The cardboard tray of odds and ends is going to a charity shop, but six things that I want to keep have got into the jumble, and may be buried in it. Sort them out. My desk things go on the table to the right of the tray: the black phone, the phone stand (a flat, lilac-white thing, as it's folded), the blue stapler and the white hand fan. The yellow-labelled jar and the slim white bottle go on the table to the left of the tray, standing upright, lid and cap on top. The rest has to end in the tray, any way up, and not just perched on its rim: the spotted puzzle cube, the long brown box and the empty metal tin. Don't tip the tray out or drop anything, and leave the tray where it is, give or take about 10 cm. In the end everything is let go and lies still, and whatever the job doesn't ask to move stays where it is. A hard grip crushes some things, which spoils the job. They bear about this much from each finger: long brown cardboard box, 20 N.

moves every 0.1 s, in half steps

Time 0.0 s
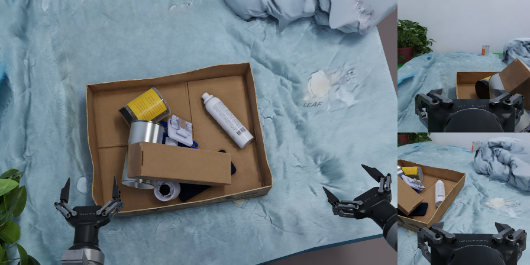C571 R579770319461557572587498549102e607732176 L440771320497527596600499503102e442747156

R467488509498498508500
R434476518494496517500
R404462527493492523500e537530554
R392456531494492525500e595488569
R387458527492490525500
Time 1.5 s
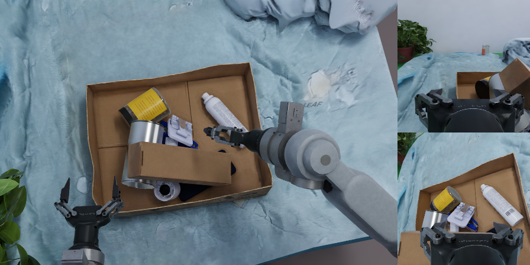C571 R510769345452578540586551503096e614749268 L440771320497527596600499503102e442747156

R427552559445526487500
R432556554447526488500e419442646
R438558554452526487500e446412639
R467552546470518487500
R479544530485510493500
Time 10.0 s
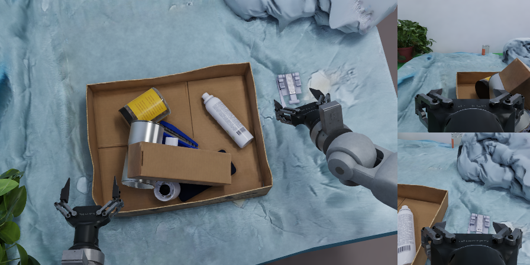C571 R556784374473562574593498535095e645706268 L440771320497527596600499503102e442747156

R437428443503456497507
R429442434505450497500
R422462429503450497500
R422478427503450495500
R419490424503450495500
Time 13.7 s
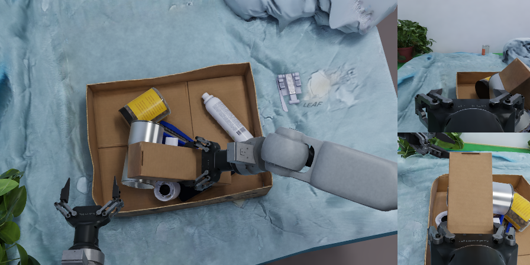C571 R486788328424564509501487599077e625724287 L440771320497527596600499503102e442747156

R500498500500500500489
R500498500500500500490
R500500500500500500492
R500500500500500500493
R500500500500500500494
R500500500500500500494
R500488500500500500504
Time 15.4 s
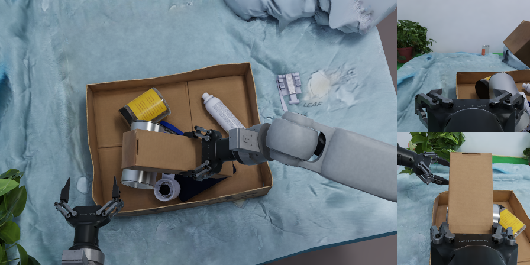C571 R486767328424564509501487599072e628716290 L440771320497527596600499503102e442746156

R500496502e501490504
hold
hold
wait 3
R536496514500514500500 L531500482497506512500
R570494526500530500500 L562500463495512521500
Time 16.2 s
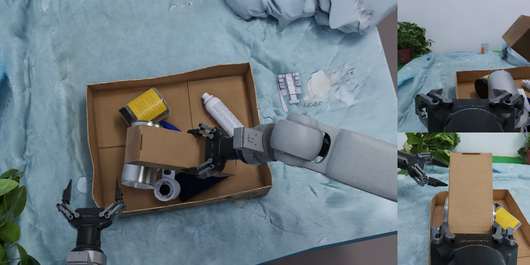C571 R490766331424564515509487599072e631714287 L443772318498528596600505501102e441745155

R599496533500540498500 L592504447493516523500
R608494531498542500500 L601506443494516525500
R614492532498542500500 L588536455495514521500
R613492534500542500500 L569564467494512515500
R611492534500544498500 L539566492494506509500
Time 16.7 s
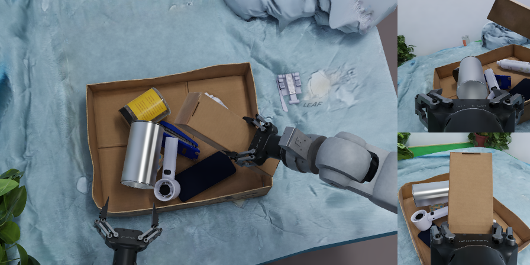C571 R518764341436564543546487588072e646703268 L463779307503533595596524489102e439738149

R611494534500544498500 L519548515
R609492533500542500500 L504522526
R613494534498542500500 L501514521e491520523
R611494536500542498500 L502506511e487510513
R607494535500542498500 L501502504
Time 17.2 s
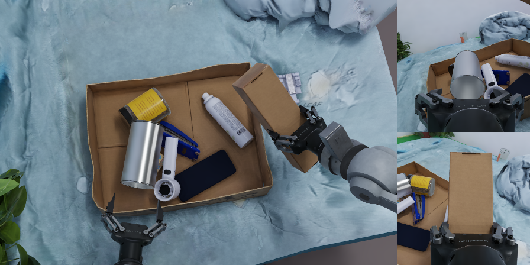C571 R547762351458564565577487563072e652689256 L464784311503533594596524489102e439743153

R581496525500532500500
R560496518500522500500
R539498511498516500500
R529500509500512500500
R513498505
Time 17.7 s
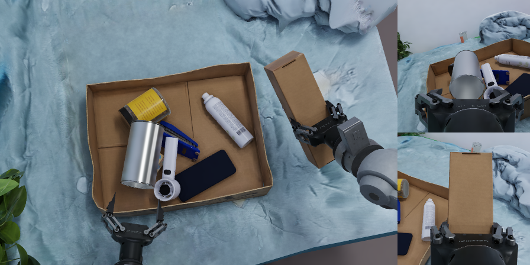C571 R559761356470564571586487549072e653685252 L464784312503533594596524489102e439743153

R506500501
R500504498
R500504498
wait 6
L500510525501500504500
L499520551502502509500
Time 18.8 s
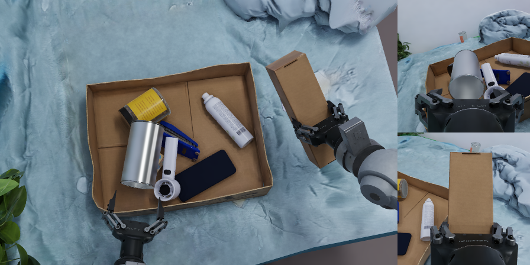C571 R560761355470564571587487548072e653684252 L464785315502533594596526488102e439745156

L499524566501500506500
L502526564
L503518550
L500516537e489522539
L503512523e483514529
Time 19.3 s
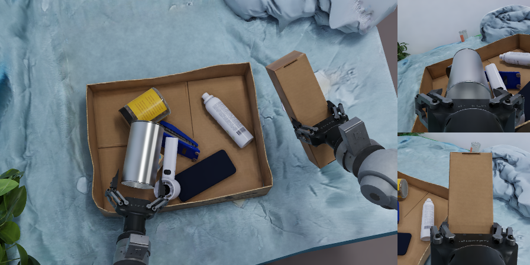C571 R560761355470564571587487548072e653684252 L464790328502533594595528489102e439755168

L502506519
L500504508500502500460
L500502502500500500460
L500502500500500500460
L500500500500500500460
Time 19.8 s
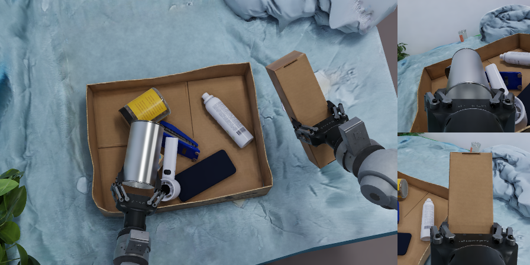C571 R560761355470564571587487548072e653684252 L464791329502533594595528488081e438756171

L498500500500500500460
L498500500500500500460
L500486500
L500472500
L500448502
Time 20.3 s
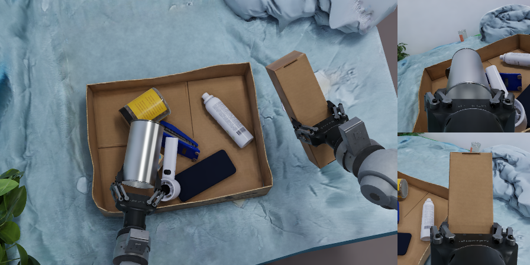C571 R560761355470564571587487548073e653684252 L464788329502534594595528488081e438756171

L500430502
L500430502
L500436502
L500462502
L502478502
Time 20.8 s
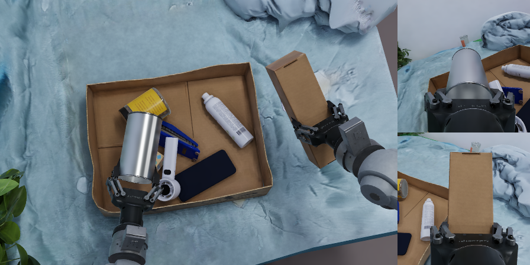C571 R560761355470564571587487548073e653684252 L464777329502534594595528488081e437756171

L500494502
L500494502
L500494502
L500494502
L500494500
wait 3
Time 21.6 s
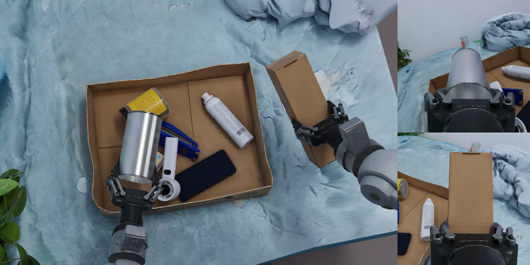C571 R560761355470564571587487548073e653684252 L464776329502533594595528488081e435755171

hold
L497482495505512515490
L494462490507526532490
L489446485511536543490
L489438483512540548490
L488438481511542550490
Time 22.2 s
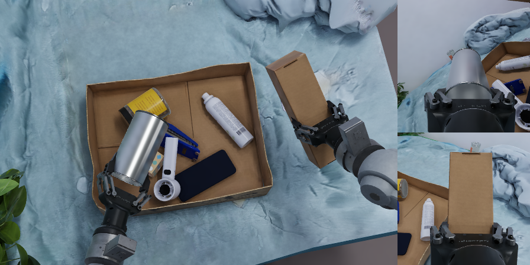C571 R560761355470564571587487548073e653684252 L462765326519530594574558467081e411742173

L490436481511542550490
L488444483509542551490
L489452485506542553490
L486464489502540554490e422394536
L488472489500538553490e435400541
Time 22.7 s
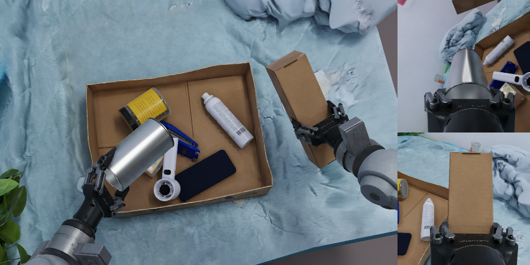C571 R560761355470564571587487548073e653684252 L459753322538539584523584451081e385714182

L487480493496536554490
L487490493493534556490
L486494497491532555490
L488502499489532555490
L485512501487530558490
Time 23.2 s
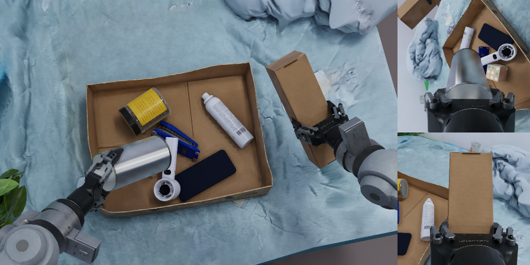C571 R560761355470564571587487548073e653684252 L457752320535565567465576445081e375677205

L480524499484528560490
L487528501485528558490
L485530505483524558490
L487534505482524560490
L486536507485526558490
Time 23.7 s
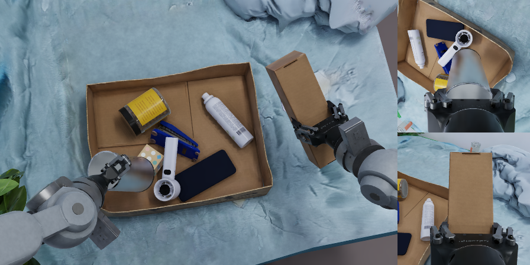C571 R560761355470564571587487548073e653684252 L453760319507587549420535450081e390639242

L486552507483526556490
L486564509483524558490
L492578508490514537490
L498588508496506516490
L493578503
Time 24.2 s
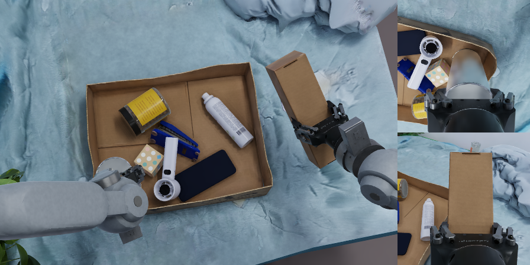C571 R560761355470564571587487548073e653684252 L452778320484590540408501461081e413637271

L495558503
L494536507
L495526503
L497512505e493516505
L495504505e490510500
